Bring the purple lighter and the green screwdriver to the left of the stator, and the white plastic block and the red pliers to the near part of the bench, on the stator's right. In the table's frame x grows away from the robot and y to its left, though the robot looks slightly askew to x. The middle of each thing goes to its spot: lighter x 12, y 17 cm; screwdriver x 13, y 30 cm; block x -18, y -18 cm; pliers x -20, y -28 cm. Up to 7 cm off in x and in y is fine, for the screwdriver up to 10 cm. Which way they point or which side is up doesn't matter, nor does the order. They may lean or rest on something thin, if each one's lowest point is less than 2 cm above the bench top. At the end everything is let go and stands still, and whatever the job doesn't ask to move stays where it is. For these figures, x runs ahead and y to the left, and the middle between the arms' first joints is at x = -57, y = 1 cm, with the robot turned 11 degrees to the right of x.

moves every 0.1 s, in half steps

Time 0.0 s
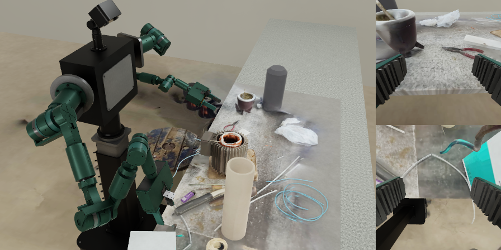C534 R480733451523597495466503406080e432718440 L540755670587537467464501407080e409735719

R514502514499498498460 L509502484501492502494
R527502528499498496460 L519502470502484506494
R549504553497496492469 L529502445500470513500
R564504571496492489480e527490522 L537502427501460515500e551548311
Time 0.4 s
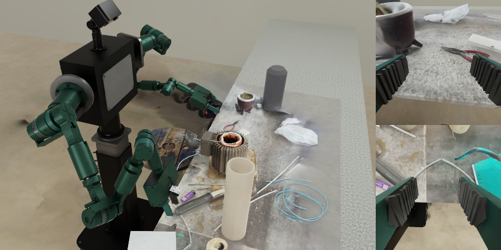C534 R487734460526596494469503405046e436718445 L544757662588543482480501402076e414742698

R575506584495490487492e532488529 L538496410499454522500e596544331
R579508590493490488500 L535492409501450527500
R583508595495490487500 L531486408498448529500
R583508595497490486500 L527486409494450532500e686496373
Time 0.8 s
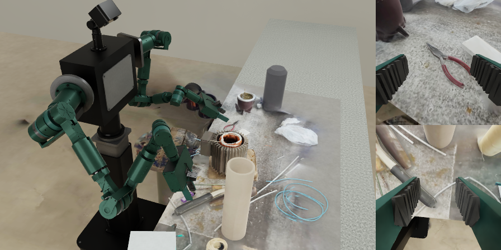C534 R504736479535593493476502403041e443718456 L550758643577562513518499402076e441746665

R583510595498490488500 L523488411493450532500e684468380
R583512595495490487500 L521488410490450531500
R583514595495490487500 L517490413486456531500
R583516593497490486500 L515492418484458527500e618418419
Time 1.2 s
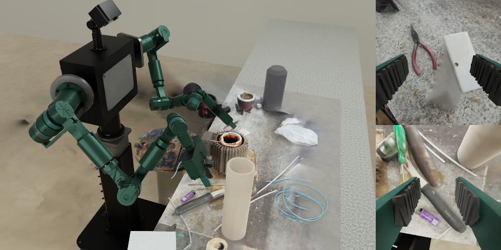C534 R522739499544589493483501401041e449718470 L554757625553579531552499414076e473736643

R577520585497490486500 L512494432485466523500
R571522579498492488500 L512492445487474517500
R559522564498494490500 L507496459490480512500
R548520551497494492500 L504496469491486510500
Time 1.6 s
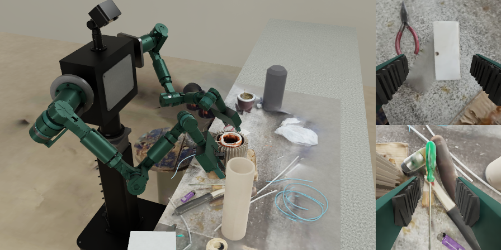C534 R535744515552585495489500401041e452717481 L556757615537587533568499426076e486724634

R536516534498496494500 L501498485496494506500e533484503
R526512525 L500498494e526498514
R512506510
R505500502
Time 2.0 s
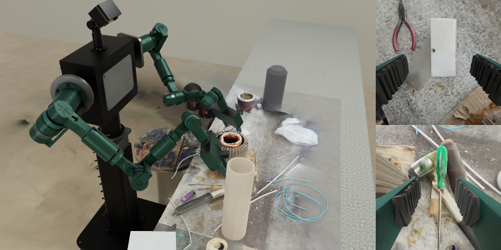C534 R539746519553584495491500400041e453717485 L557757613535588532569499427076e490722635

R503500497
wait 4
R509516495500502500495 L511518500
R516534492501502502495 L522538503
R516550492499504504500 L520548503
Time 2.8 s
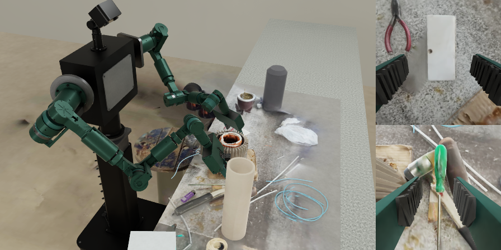C534 R542750518553585494489500401037e452718486 L559761613535588532568500427076e491723636

R516558492 L513550502500502500500e514516527
R511552496 L506540500e514514527
R505544496501502502500 L503528503
R501532497 L500514500
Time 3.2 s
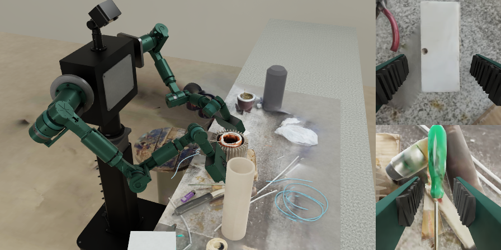C534 R544760517551586493488500401037e451720486 L560769614535588532568500427076e493725640

R500522500 L500504500
R502510499 Le510500509
Le510500509
hold
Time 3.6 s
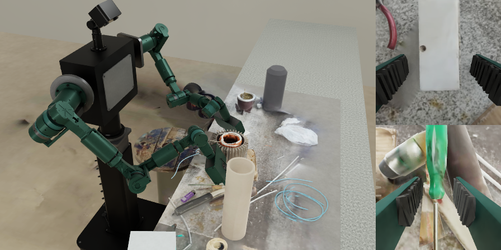C534 R544762517551586493488500401037e450721487 L560769613535588532568500426076e493725641

hold
L500502500
R501500502 L500504500
L501504497
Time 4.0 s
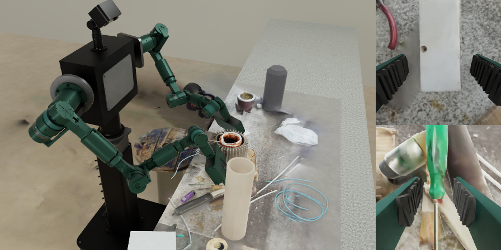C534 R544763517551586493488500401037e450721487 L560770614535588532568500427076e494725641

L501506497
L500506500e517502517
L500506500e520502520
R499500503 L503504501
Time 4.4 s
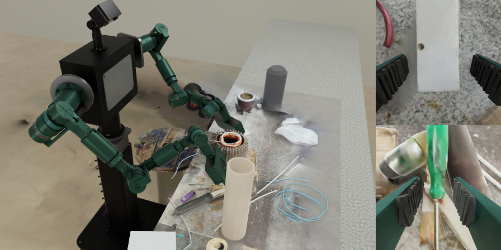C534 R544762517551586493488500401037e450721487 L560771613535588532568499426076e496725643

R500500500 L500500500
L500500500
hold
hold
R500500500500500500463 L500500500500500500460
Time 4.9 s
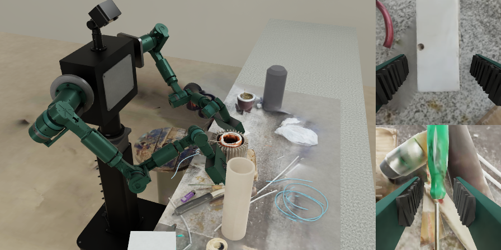C534 R544762517551586493488500401032e450721487 L560771613535588532568500426071e496725643

R500502500500500500463 L500498500500500500460
R500502500500500500473 L500498500500500500460
R500500500500500500477 L500500500500500500460
R501500502500500500477 L500500500500500500460
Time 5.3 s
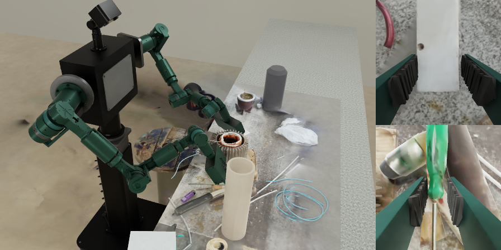C534 R544762517551586493488500401024e450720487 L560771613535588532568500426050e496725643

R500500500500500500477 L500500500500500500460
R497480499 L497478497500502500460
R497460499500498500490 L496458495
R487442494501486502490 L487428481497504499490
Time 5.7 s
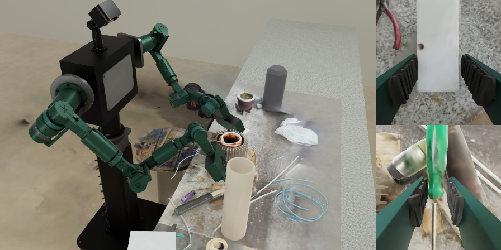C534 R543757517551586495490500400021e451719485 L559765613535588532567500426050e497723642

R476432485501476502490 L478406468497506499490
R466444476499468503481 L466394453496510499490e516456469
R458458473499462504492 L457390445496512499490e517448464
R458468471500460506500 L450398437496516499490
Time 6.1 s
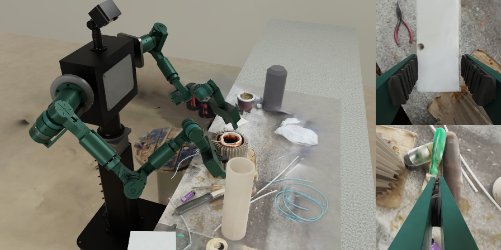C534 R535746513548587508516500401000e451717474 L552743603538589526561497421050e499715635

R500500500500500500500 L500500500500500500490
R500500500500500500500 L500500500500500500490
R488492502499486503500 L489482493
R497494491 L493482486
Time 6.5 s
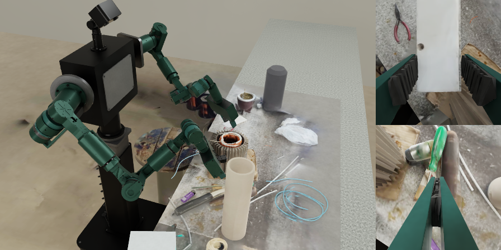C534 R535745512547588509520499402000e451716471 L550740600539589524559496420050e499712633

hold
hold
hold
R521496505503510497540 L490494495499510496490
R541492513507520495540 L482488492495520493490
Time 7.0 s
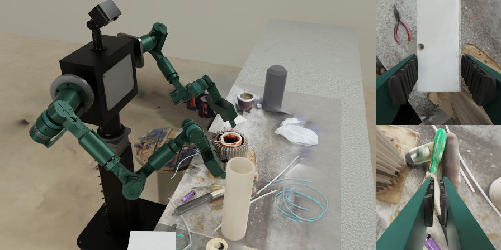C534 R537745513548587508515501401013e452715474 L549739599541588522555495417050e498714634

R558496519508528493533 L467482484491536488490
R569502520509532490521 L456476480488548485490e497542539
R552510515508524493510 L441472472484552486490e500538542
R536514510504516494500 L432470469484556486490
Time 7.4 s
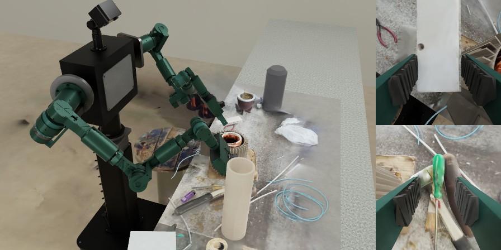C534 R549746516554584503496506400040e454714482 L538733594554584496521482404050e496722640

R518510504501508497500 L418470462483556489490
R503502503 L409472454485554493490
L401476444490550497490e488504496
L395480440494546500490e488494485
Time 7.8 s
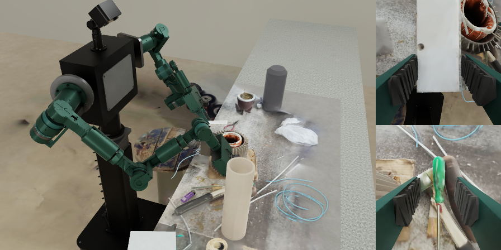C534 R550747516555584502494507400040e455714484 L519728584550581468483473405050e492726641

L395490434498540501490
L394500425501536502490
L405518413507532502490
L415530407511528500490e492470465
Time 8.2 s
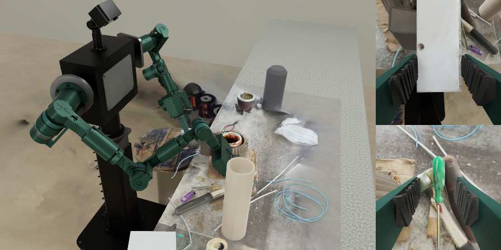C534 R550747516555584502494507400040e455714484 L497730567539582459460475412050e486723634

L446548403516520498490e507460468
L476564398520516497490
L513580412520508497490
L541588426519502495490e525450476
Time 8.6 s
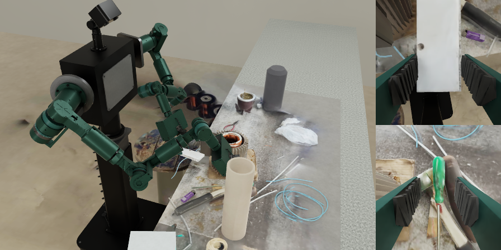C534 R550747516555584502494507400040e455714484 L495746547537587468451489414050e487714628

L551594452517498494490
L550592469512496493490
L534582483509498495490
L524568491505498496490
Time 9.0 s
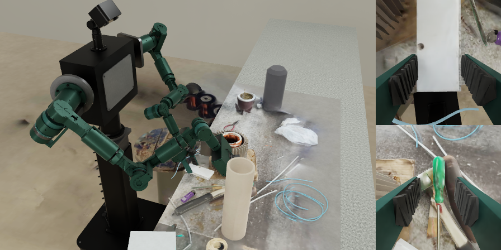C534 R550747516555584502494507400040e455714484 L505764542542588477453499412050e489710626

L511552496
L504538499
L501520497500500500517e510490498
L500508500502500499517e518482496
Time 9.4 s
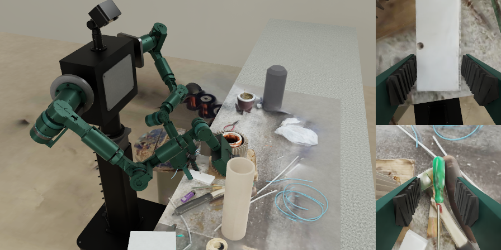C534 R550747516555584502494507400040e455714484 L505771541542588478453500412058e489710626

L500502500500502500513
hold
hold
hold
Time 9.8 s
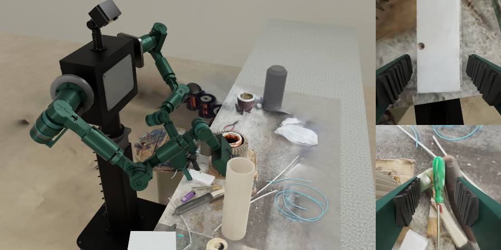C534 R550747516555584502494507400040e454714484 L505771541542588478453500412066e490709626

hold
R500518500499500503494
R499536503496500506494
R497550503496498508500
R498558505496498508500
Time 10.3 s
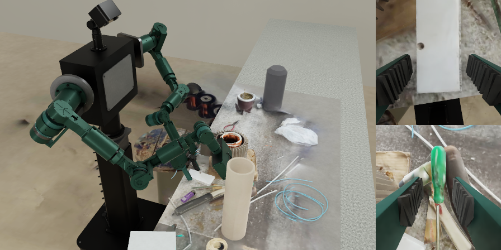C534 R550755517551586500494504400035e454715485 L505771541542588477453500412066e490709626

R499552503
R499542503
R498530501
R498522501
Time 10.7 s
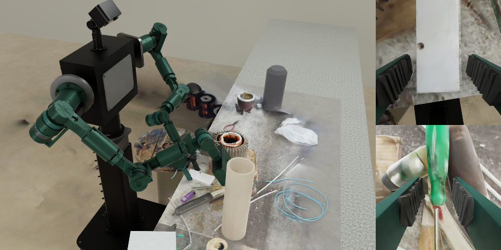C534 R550763517550587500494504400035e453717486 L505771541542588477453500412066e490709626

R501510502500500500465
R500504500500500500465
R500502500500500500475
R501500502500500500476
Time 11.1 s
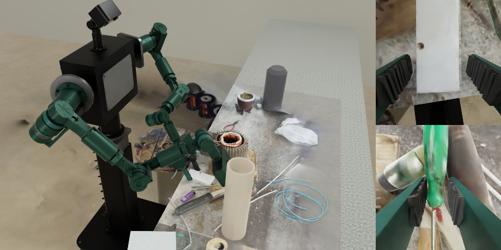C534 R550763517550586500493503400024e452717487 L505771541542588477453500412066e490709626

R500500500500500500476
R500502500500500500476
hold
L500480500
L499460498500502500500
R499476498500496500490 L494436494501518497500
R497454497 L486420490501532496500
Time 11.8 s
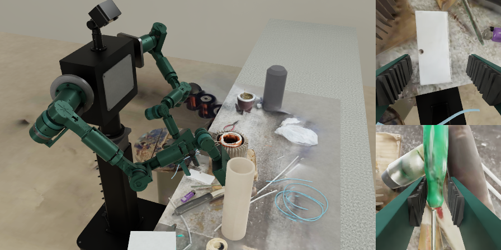C534 R549761517550587500495503400024e453717485 L504761540541587473444501417066e494705626

R486450486501478504490 L485422488498546494489e561460516
R479454478502462506490 L484428486498558494489e571460525
R466470476499458504490 L491436486496562495495
R452484485499454503490 L493442486495560498500
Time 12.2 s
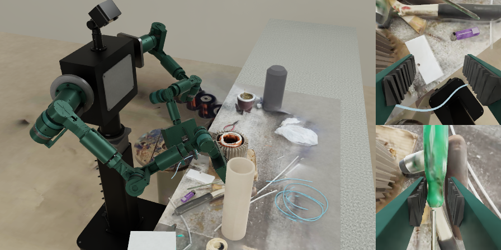C534 R543753514545588514523504403024e453715475 L500746537528586457414502448057e507698631

R442494493499454503490 L498448488495560498500
R440494498499456503490 L500448489495562498500
R436494506499456503490 L508454493496560499500
R433492509498458501490 L515456495494560500500
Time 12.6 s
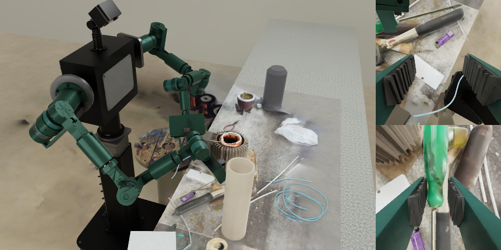C534 R530751515537589528555504416024e449716465 L500736535506584446400503494057e518693639

R433488514498458501490 L527464499494556502500
R431486516497456499490 L537472502495550504500
R434478517497456499490 L540482505496540506500
R435474519497458499490 L536486506498534505500
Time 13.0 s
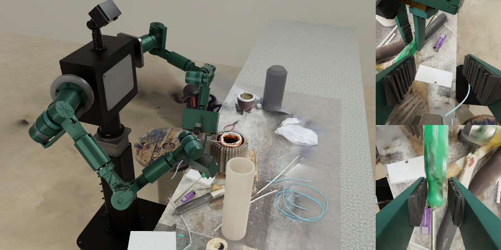C534 R515748519526589536579502439024e446716459 L508731536484582445404502530057e524688644

R442468521499462498490 L527492505499524503500
R447466519499466498490 L520494503499516503500
R462472514499474498490 L511498502501508502500
R474478510499482498490
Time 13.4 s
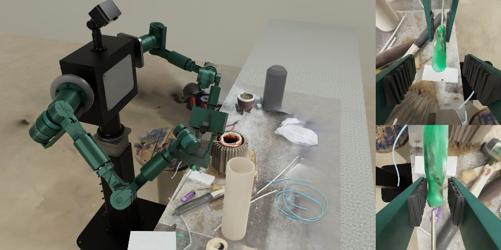C534 R506741522518589541591501458024e447714457 L512730536478581446408501539057e524686644

R487488505499492498490
R498496501
hold
hold
L493512492
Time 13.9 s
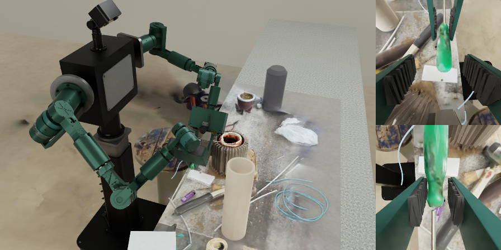C534 R504740523518589541592500460024e447713457 L512730536478581446408500539057e524687643

L488524485
L486528479
L486530479
L488522483
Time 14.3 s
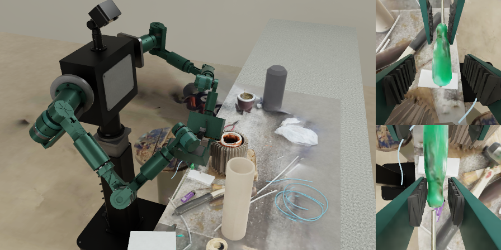C534 R504740523518589541592500460024e447713457 L509735532478581446408500539057e521688641

L491516488
L497508492500500500460
L499504498500500500460
L500502500500500500460
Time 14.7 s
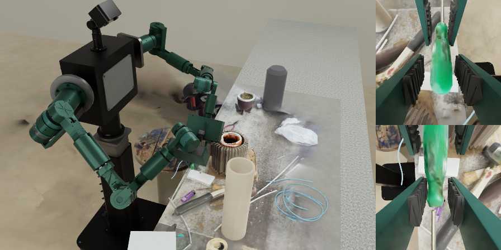C534 R504740523518589541592500460024e447713457 L508737531478582447408500539032e520689640

L499500498500500500464
L499500498500500500473
L500500500498500501473
R500500500500500500531 L500500500500500500473
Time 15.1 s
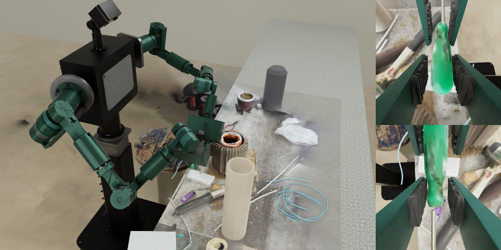C534 R504741522518589541592500460027e447713457 L508738531478581446408500539028e520689640

R500498500500500500531
R499494498500500500526
R498490494500500500515
R494478489 L503498520
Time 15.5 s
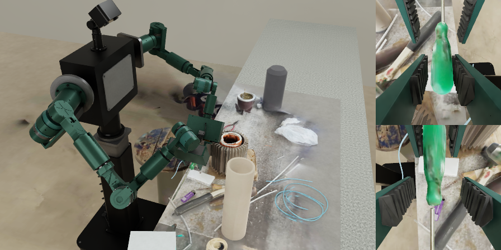C534 R504739522518589541592500460055e448712456 L508737532477581446408500539028e521690641

R492466484 L504496541497500499490
R490454478 L499492575493498498490
R489448474 L491490599491498499490
R497466467500504500500 L479486614487496498490
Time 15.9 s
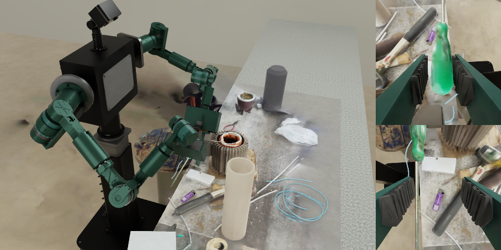C534 R502730517518589541592500460055e449708453 L505735548478578441408503538028e528697658

R503488461497506499500 L469482620482492498490
R513522472496510499500 L479482625478486497490
R521546486496514499500 L490480625473480497490e483580647
R510558492494514502500 L519480617475472496490e465578644
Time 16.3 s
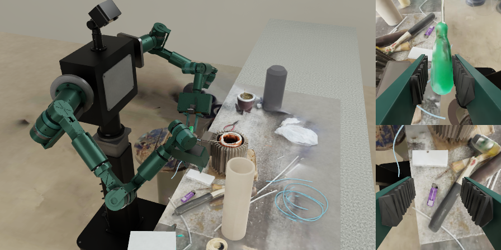C534 R505735512522590537588498453055e446710451 L502730574488567427404510525028e528711688

R499560492495514504500 L546482611478466497490
R488558490495514504500 L575488601483460500490
R480556486493514505500 L586496592487458500490
R476554485494514506482 L596504582492456501490e395602540
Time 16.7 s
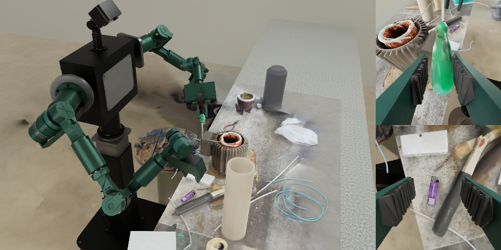C534 R503747510523592531583499444051e441716451 L518727594512557419401513495028e517723712

R472552487494514506482 L594516579495456504490
R469550486494512506490 L595526574498456507490
R467548486495512508500 L599530573502456506490
R474538488496510506500 L596540572505458507490e459520523
